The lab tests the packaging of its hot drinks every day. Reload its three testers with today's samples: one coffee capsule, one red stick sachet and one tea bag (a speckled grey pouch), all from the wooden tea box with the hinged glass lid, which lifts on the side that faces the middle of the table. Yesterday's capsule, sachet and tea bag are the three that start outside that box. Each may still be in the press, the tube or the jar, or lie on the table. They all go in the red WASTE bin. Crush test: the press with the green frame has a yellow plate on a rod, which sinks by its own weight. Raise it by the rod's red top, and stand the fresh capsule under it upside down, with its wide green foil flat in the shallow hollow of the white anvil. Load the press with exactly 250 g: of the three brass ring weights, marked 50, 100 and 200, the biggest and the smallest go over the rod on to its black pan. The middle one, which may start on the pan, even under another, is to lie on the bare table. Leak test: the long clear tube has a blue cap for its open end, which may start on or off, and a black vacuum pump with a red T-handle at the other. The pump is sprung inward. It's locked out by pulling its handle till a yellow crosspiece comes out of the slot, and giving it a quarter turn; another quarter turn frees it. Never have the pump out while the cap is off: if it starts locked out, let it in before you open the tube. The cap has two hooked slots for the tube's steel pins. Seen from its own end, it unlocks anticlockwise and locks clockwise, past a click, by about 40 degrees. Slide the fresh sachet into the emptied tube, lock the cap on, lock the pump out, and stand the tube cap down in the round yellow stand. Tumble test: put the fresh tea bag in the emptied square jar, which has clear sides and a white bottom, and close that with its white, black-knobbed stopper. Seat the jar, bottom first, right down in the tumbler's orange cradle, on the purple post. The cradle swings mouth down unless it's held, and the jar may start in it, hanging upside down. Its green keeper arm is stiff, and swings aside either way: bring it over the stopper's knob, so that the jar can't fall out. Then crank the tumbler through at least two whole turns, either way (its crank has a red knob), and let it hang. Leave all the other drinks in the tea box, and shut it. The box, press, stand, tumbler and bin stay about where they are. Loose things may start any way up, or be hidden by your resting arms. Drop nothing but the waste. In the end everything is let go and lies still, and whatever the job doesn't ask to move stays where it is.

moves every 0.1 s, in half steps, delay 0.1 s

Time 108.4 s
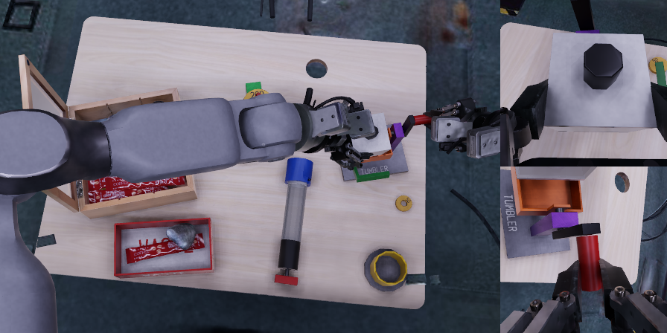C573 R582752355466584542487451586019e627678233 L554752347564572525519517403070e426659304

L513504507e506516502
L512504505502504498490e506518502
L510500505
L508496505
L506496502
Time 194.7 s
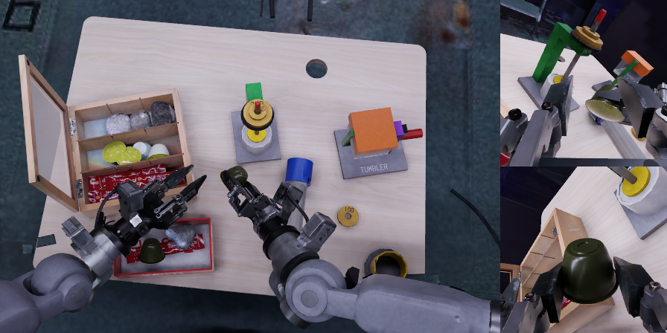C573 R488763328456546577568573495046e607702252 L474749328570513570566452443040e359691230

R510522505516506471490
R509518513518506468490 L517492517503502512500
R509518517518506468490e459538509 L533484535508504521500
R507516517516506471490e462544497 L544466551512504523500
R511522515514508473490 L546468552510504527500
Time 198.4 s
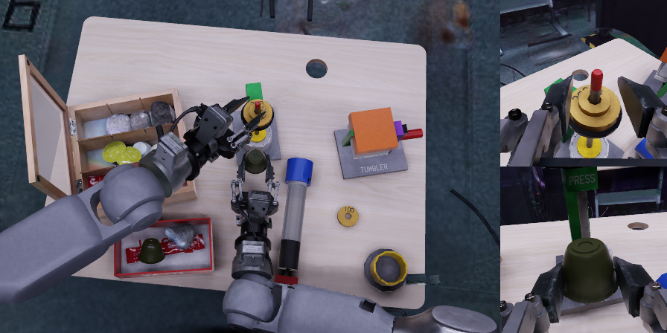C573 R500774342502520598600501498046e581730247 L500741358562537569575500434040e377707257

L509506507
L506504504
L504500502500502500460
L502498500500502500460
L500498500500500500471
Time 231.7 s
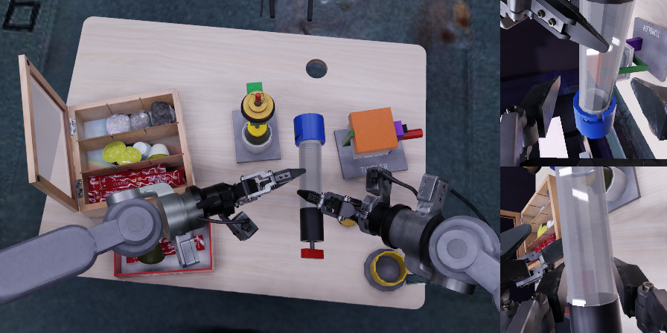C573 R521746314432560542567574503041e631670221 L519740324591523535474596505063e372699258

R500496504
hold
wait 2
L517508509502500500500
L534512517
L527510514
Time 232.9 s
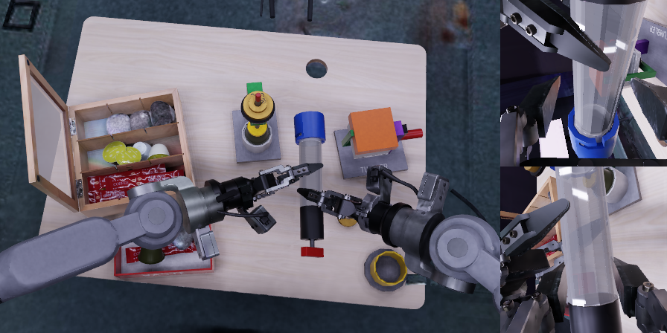C573 R521746315432560542567574503041e631670221 L527743328591522535474596506063e379704263

L511502507
L512504505
L510504505
L510504505
L511504507
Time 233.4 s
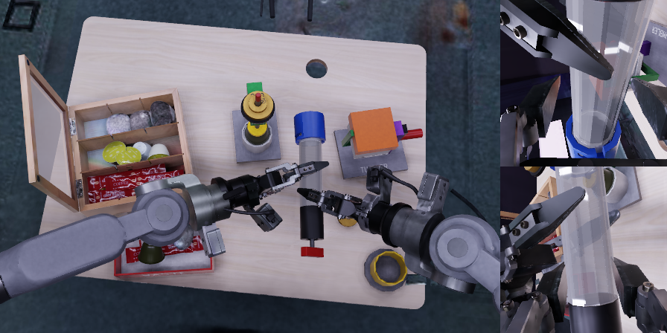C573 R521746315432560542567574503041e631670222 L530744329591522535475597506063e381705264

L506504505
L502500504500500500460
L498500502500500500460
L500500502500500500460
L500500502500500500460
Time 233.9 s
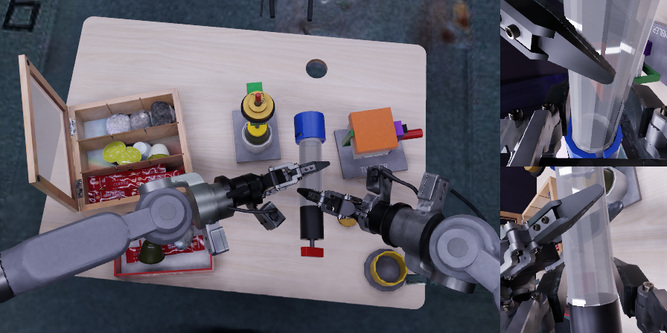C573 R521746315432560542567574503041e631670222 L531744329591522535475597506040e382706265

L500500502500500500460
L500500502500500500460
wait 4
R500500500500500500520
R500500500500500500520
R500500500500500500518
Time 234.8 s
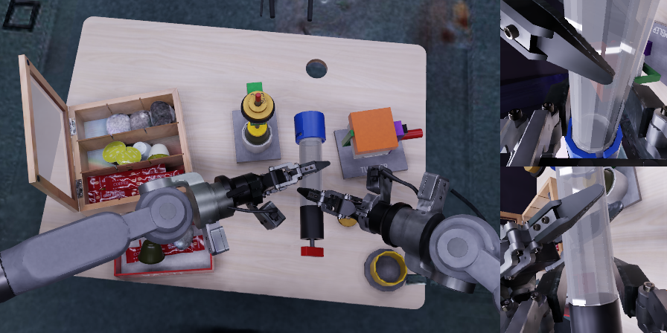C573 R521746315432560543567574504047e631670222 L531744330591522535474596506040e382706265

R502504498500500500507 L502494498
R502504498 L502494498
R502506498 L502494498
R504506498
R504506498
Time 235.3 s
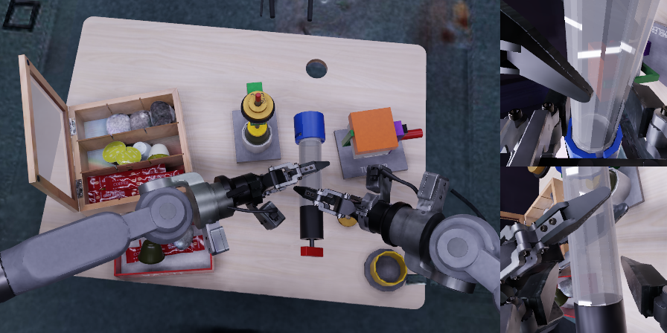C573 R521745315432559543567574504059e631670222 L531744329591522535474596506040e382706265

R502506498
R504506498
R504506498
R504506498
R504506498
R504506498
R502504498
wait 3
R517488491
R533474481
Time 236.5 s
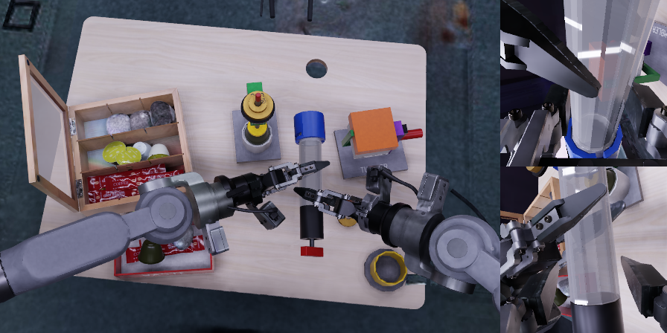C573 R522745314432560543567574504059e632669220 L531744329591522535474596506040e382706265

R542460477 L479498484
R544454474 L457496469
R525466484500502504514 L443500462
R504480494498502506514 L442498458
R492488495499502508510 L447500460
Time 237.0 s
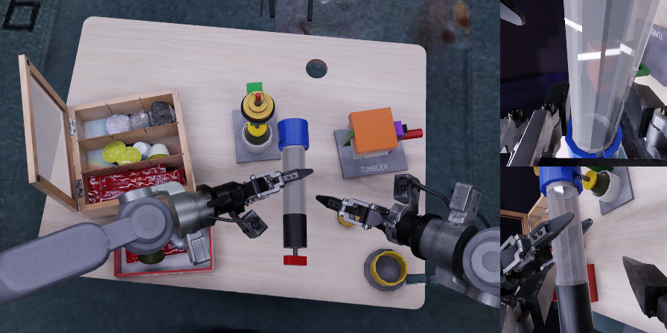C573 R530738309431559543566575503066e633663210 L522743325591522535475597506040e375702259

R496492498 L456500471494498496490
L463502485489494493490
L471502492481490487490
L480502496473488484490
L484502495470486482490e494512470
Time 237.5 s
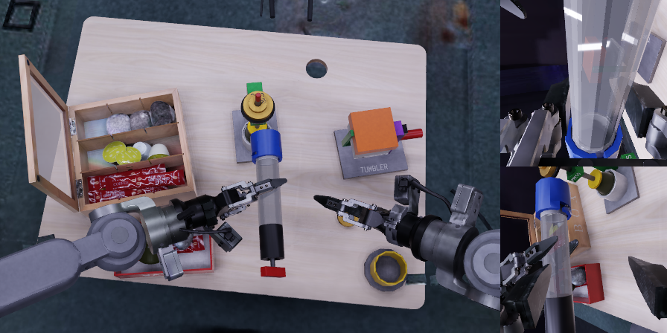C573 R529737309430557543564577502072e633663209 L512742320591519538482598494040e368697251

L484502495470486480490e494514470
L483504493470486480490
L482504495472486480490
L482502495470486480490
L484504495470486482490
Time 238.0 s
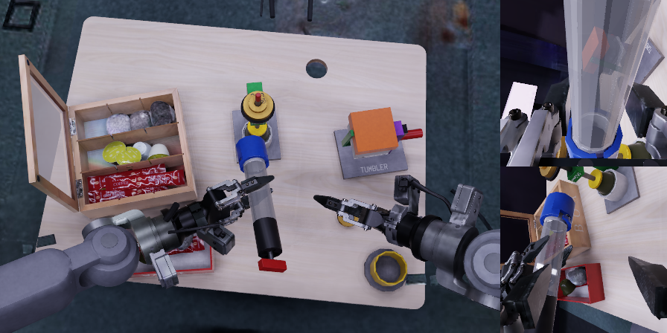C573 R529737309430557543564577502072e633663209 L507742320588514546503594467040e366698245

L483502493472486482490
L483502493470486480490
L483504493470486480490
L485502493472486480490
L485502491470488480490
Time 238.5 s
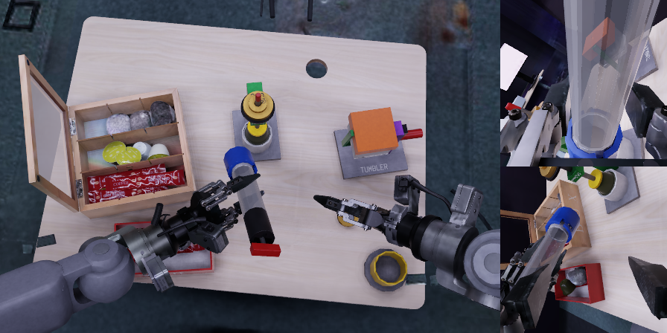C573 R529737309430557543564577502072e633663209 L502742320583512555525580445040e364698241

L485500493470488480490
L483498493472486480490e496504474
L485500491472486480490e496504474
L485500491470488480490
L485500493472488480490
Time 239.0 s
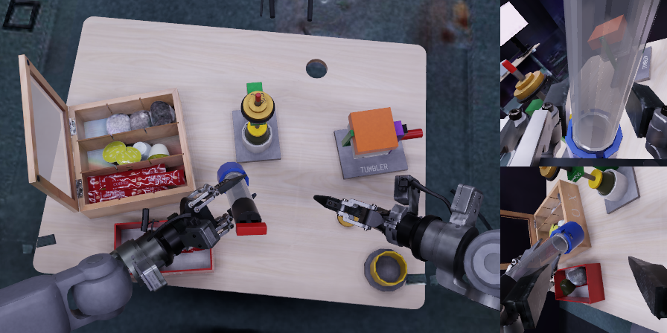C573 R529737309430557543564577502072e633663209 L497743320577513562546556431040e363698236

L485498493472486480490
L487500491470486480490
L487498493472488480490
L485498493472488480490
L483498493472486478490
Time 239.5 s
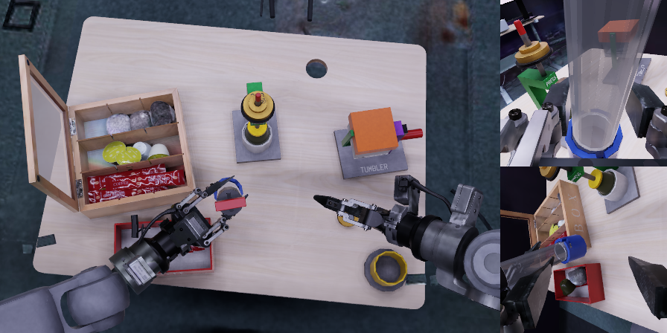C573 R529737309430557543564577502072e633663209 L492743320571517568564526427040e361696233

L487496493474488478490
L487498493474488476490
L486496495476488474490e496500478
L485498493478488474490e498502476
L485498493480488472490
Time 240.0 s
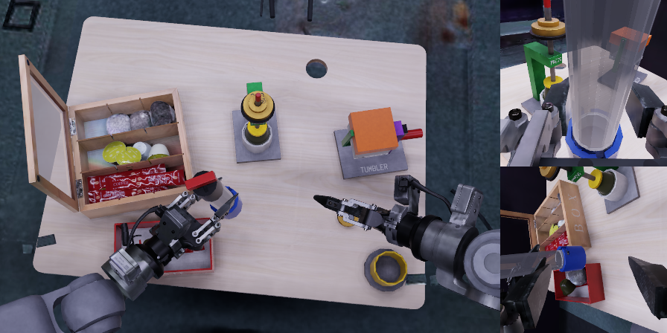C573 R529737309430557543564577502072e633663209 L488742319566520573575494434040e360694229

L485498493481488469490
L485500493483488469490
L484504495483488469490
L484504495481488469490
L484502495481488469490
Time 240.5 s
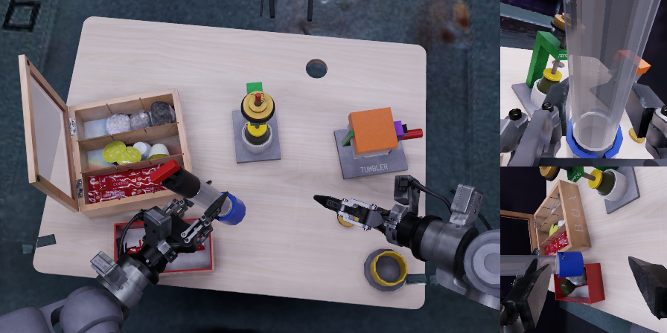C573 R529737309430557543564577502072e633663209 L483742319561515578576461448040e360695225

L486498495483490469490
L486500495483488469490e504514472
L486500495483488469490e507518465
L484500495483488469490
L482498497483488469490
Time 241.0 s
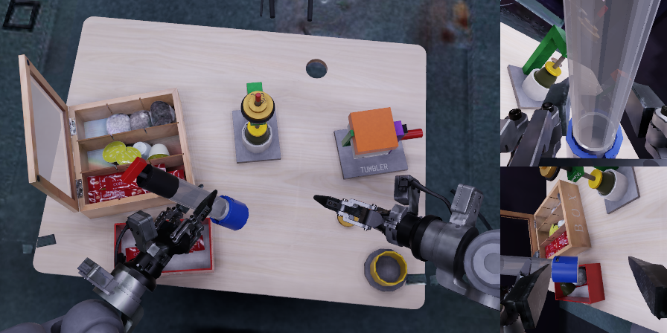C573 R529737309430557543564577502072e633663209 L478742318555512582566433465040e361697220

L484498495483488469490
L486496495483488469490e510520455
R474502500497504510500 L488496495483488469490e514524445
R450504502494508523500 L484496495483486469490
R432508497492510531500 L484496495483486469490
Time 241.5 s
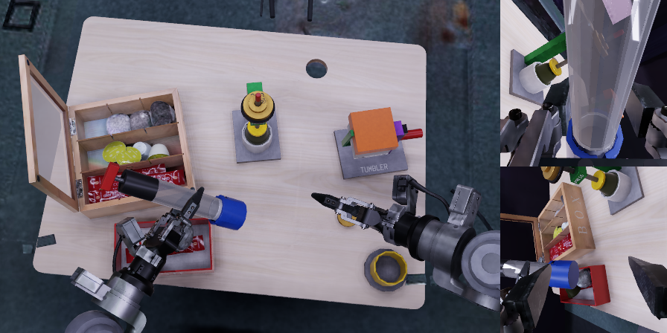C573 R526736310428553545559580500072e633664210 L474743318548512587547413486040e363701212

R430510500492510531500 L486494495483488469490e516518449
R427512496492510531500 L486492495483488469490e521520438
R426510498493510533500 L480494496483486467490
R427512496490510531500 L484494495485486469490
R436512497492510527500 L488494497488488475490
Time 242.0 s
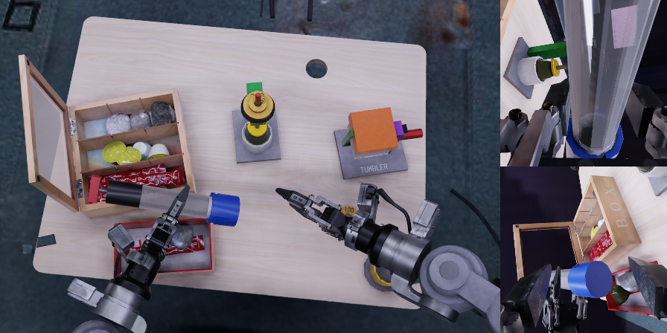C573 R508737311421534551533594490072e631672219 L469743317541515590521402506040e366704201

R454508496493506519500 L492492497492492481490e522514452
R461508495495504514500 L492492499495494484490e526516450
R466502501497504514500 L488498499493494485490
R468504497497504514500 L492496499493494487490
R474504498497504510500 L496494496495496490490
